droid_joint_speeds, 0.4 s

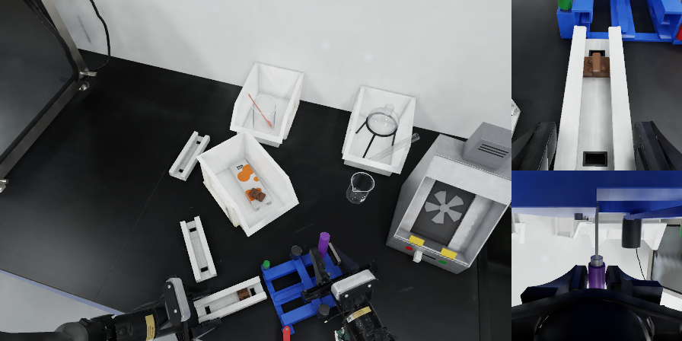R joints 17 119 -47 -24 -64 12, 438 -73 106, 77 64 -7, -64 77 0, 18. L joints -11 101 -17 47 -49 -13, 277 124 28, 54 -66 -52, -77 -63 0, 47. Camera 171 -8 790, 51 16 -84, 30 -95 1

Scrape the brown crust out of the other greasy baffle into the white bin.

[0.00, 0.00, 0.00, 0.00, 0.00, 0.00, 1.00, 0.00, 0.00, 0.01, -0.01, 0.00, 0.00, 0.96]
